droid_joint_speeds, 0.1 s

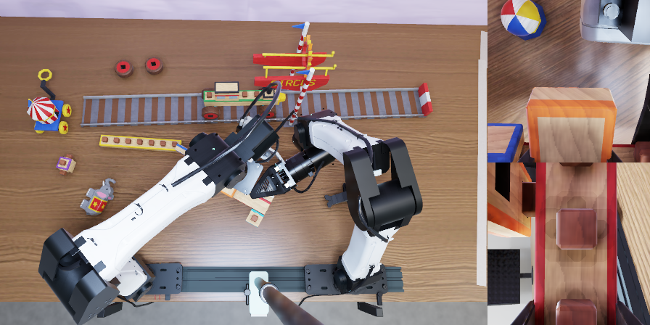R joints 16 116 65 -83 -72 -52, 191 -25 143, -48 85 -22, 22 -13 -97, 31. L joints -48 91 79 -64 -4 -18, 233 15 186, 21 -12 -97, -48 -87 1, 31. Camera 40 21 912, 28 -2 -96, 0 -100 2

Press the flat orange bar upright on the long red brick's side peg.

[0.00, 0.00, 0.00, 0.00, 0.00, 0.00, 1.00, -0.02, 0.00, -0.01, 0.00, 0.00, 0.00, 1.00]
